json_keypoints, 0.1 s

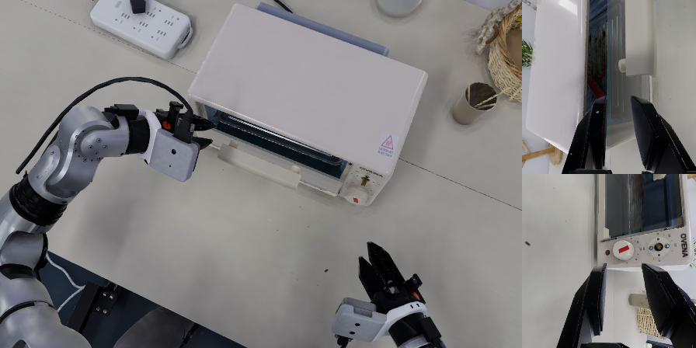R 302 -130 123, 63 68 -37, 48 3 88, 31. L 352 145 163, 58 -55 -60, -73 -4 -68, 21. Camera 130 -51 822, 29 14 -95, 45 -89 0
{"right": {"points": [226.2, -211.8, 167.6, 289.9, -130.9, 100.9, 314.6, -129.5, 145.8]}, "left": {"points": [282.1, 211.1, 234.8, 336.9, 144.7, 148.9, 366.7, 146.1, 176.4]}}

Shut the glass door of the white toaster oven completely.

{"right": {"points": [226.2, -211.8, 167.6, 289.8, -130.9, 100.8, 314.6, -129.5, 145.9]}, "left": {"points": [274.1, 218.7, 248.3, 327.1, 152.6, 159.7, 363.1, 154.2, 194.0]}}
